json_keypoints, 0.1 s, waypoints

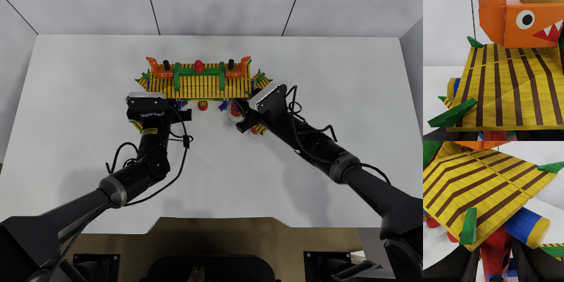R 423 -71 151, 70 63 -33, 67 -74 0, 30. L 426 115 158, 94 -4 -33, -3 -100 3, 30. Camera 121 4 750, 29 0 -96, 0 -100 0
{"right": {"points": [338.8, -146.5, 190.1, 406.6, -52.3, 150.8, 440.0, -89.5, 150.9]}, "left": {"points": [312.8, 119.3, 197.9, 425.0, 89.7, 158.3, 426.6, 139.7, 157.1]}}

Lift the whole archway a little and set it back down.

{"right": {"points": [340.0, -146.9, 205.1, 419.0, -62.3, 171.8, 432.4, -77.2, 171.8]}, "left": {"points": [314.0, 118.1, 215.4, 429.3, 103.9, 183.6, 430.0, 123.9, 183.5]}}
